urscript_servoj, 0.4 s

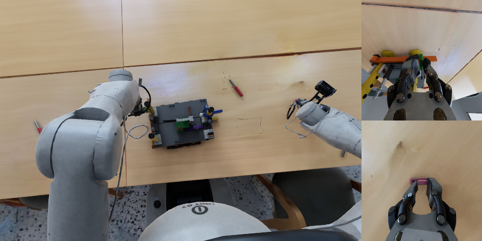R joints 14 -30 -59 -77 68 30 -15, 447 -590 33, 42 -46 -78, -74 -67 0, 23. L joints -30 -100 93 -74 166 37 -1, 478 194 101, 1 -1 -100, 100 7 1, 9. Camera 238 32 909, 20 -2 -98, -9 -100 0
servoj([0.2377, -0.5187, -1.0289, -1.3503, 1.1823, 0.5256, -0.2584]) # right
rq_move(207) # right
servoj([-0.5282, -1.7421, 1.6187, -1.2918, 2.9032, 0.6400, -0.0245]) # left
rq_move(237) # left

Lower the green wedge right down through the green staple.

rq_move(255) # right
servoj([-0.4954, -1.7668, 1.6516, -1.2727, 2.8859, 0.6344, -0.0464]) # left
rq_move(255) # left
